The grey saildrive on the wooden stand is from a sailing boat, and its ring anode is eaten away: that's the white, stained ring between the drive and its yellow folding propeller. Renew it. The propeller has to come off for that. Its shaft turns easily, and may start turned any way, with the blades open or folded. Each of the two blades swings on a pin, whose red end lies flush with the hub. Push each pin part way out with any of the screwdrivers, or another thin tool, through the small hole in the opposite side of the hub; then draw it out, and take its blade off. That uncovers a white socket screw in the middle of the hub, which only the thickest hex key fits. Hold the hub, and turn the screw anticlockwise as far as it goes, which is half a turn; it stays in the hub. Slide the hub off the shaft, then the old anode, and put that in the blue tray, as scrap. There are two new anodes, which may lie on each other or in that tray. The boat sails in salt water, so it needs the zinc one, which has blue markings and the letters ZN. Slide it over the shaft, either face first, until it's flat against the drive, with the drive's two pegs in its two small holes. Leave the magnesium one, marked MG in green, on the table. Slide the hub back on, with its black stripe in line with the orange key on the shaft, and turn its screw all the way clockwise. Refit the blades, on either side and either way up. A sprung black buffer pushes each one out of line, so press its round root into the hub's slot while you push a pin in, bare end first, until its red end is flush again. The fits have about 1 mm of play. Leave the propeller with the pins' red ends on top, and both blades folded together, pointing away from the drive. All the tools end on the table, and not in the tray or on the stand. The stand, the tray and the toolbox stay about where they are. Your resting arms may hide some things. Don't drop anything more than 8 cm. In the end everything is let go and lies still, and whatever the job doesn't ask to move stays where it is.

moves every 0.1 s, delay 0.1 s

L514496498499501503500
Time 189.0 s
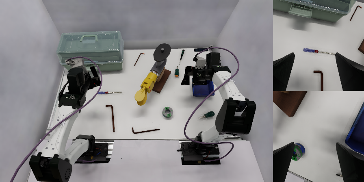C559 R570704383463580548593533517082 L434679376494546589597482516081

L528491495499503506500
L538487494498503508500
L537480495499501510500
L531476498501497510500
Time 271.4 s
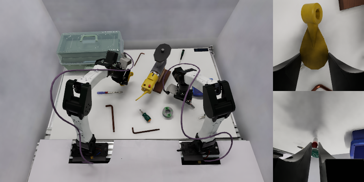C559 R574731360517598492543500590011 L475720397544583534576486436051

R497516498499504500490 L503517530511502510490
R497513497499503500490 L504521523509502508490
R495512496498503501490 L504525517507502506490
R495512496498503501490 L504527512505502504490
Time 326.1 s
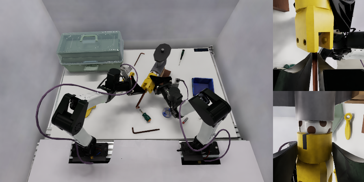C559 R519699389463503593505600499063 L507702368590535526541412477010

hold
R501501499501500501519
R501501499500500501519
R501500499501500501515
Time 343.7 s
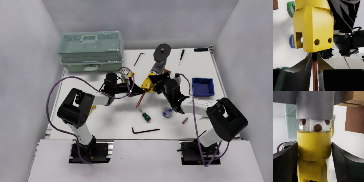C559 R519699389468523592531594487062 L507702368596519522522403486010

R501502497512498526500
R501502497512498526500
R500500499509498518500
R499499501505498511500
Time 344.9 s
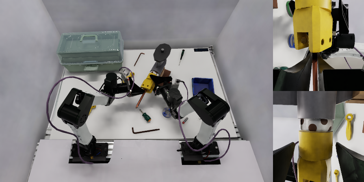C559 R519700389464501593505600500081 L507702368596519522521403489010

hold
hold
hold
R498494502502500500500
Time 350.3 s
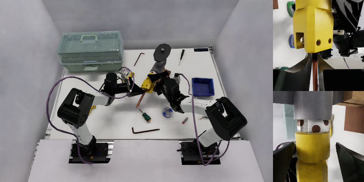C559 R519701389471532590539590481081 L507702368596519522522403488010

R500488502493500482500
R502494499492501482500
R504499498491501482500
R504500496493501488500
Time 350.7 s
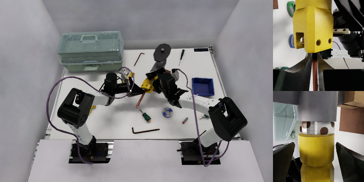C559 R517700391475542587551582475081 L507702368596519522522403488010

R504499496496500494500
R503499496498500497500
R501495498
R501492499
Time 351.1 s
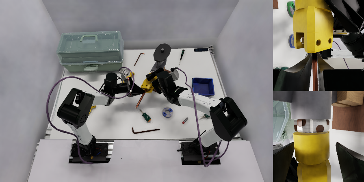C559 R518702389479549585557577470081 L507702368596519522522403488010

R500490500
R500489501
R499489501
R499489501
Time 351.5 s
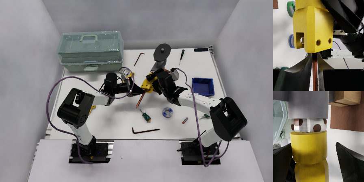C559 R518703389479550584558576469081 L507702368596519522522403488010

R499489502
R499490502
R499494502
R500498501
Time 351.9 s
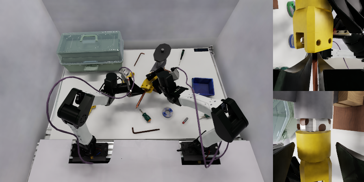C559 R518700389479548585557577471081 L507702368596519522522403488010

R500500500
hold
hold
R500501500500500500476
R500501500500500500476
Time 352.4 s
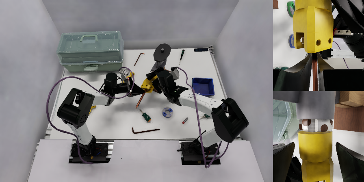C559 R518699389479548585557577471075 L507702368596519522522403488010

R500501500500500500483
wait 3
R499499501500500501506
hold
R502500501500501503500
R505502501500501505500
R505501500503501511500
R503500499507500517500
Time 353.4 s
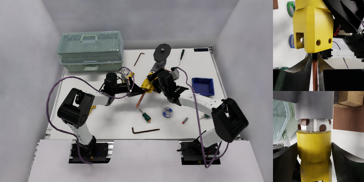C559 R518700389479547586556577471062 L507702368596519522522403488010

R503504498509500521500
R502507498509499521500
R502508498506499516500
R501507498506499516500
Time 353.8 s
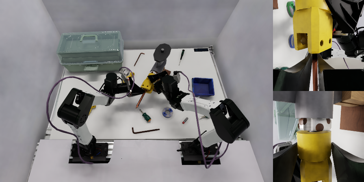C559 R519700389472535589543588479062 L507702368596519522522403487010

R501507497507499518500
R502507497509499521500
R502506496509498523500
R502505496510498523500
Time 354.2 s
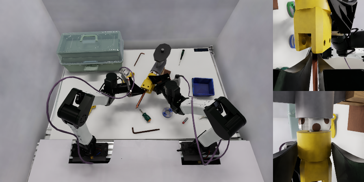C559 R519700389467520592526596489062 L507702368596519522522403486010

R503505496510499523500
R501501498507499517500
R500497501505499511500
R500498501502499505500
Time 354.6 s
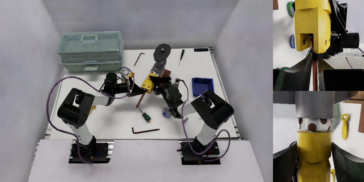C559 R519700389465506594511599498062 L507702368596519522522403486010

R500499501501499504500
R500499501501499504500
R501499501501499504500
R501498501501499504500
R500499501501499504500
R501498501501499504500
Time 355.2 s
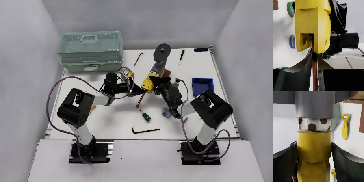C559 R519700389465506594510599498062 L507702368596519522522403487010

R501498500501499504500
R501498500500499503500
R501499500500499503500
R499499500497499497500
R498499499494499492500
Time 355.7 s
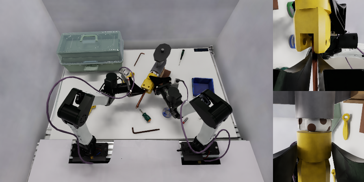C559 R519700389465505593510600498062 L507702368596519523522403487010

R498499499494499492500
R498499499495499492500
R498499499497499494500
R498499499499499495500 L499502500
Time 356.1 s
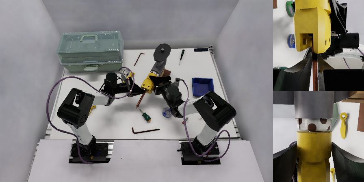C559 R519700389465510593513599494062 L507702368596518522521403489010

R498499499499499496500 L499502500502500501536
R498498499499499496500 L500502500502500501536
R499499499499499496500 L500502499502500501531
L500502500
